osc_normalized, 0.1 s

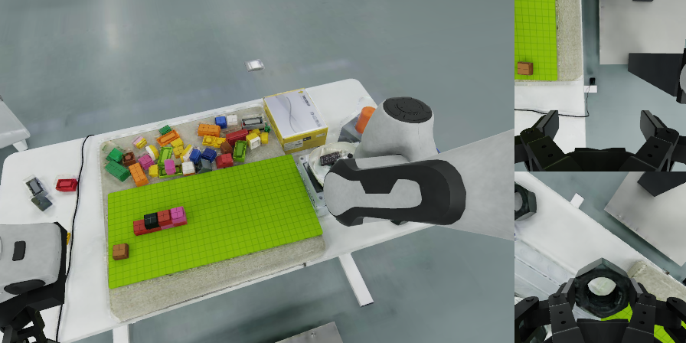R 433 -305 135, 2 1 -100, -60 80 0, 52. L 325 254 303, -3 -1 -100, -100 -2 3, 85. Camera 150 0 809, 54 -15 -82, -27 -96 0

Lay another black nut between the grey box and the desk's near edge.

[0.005, -0.002, -0.066, -0.002, 0.004, -0.013, 0.73, 0.000, 0.000, 0.000, 0.000, 0.000, 0.000, -1.00]
